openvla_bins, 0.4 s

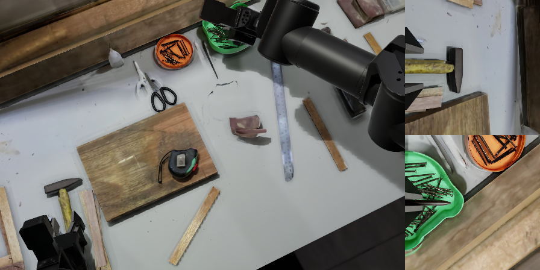R 71 -277 1035, -29 -23 93, 28 -95 -15, 8. L -304 194 895, -23 -45 86, 95 -31 9, 38. Camera 968, 0 -28 -96

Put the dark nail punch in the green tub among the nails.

128 130 135 128 128 128 0 128 128 128 128 128 128 90
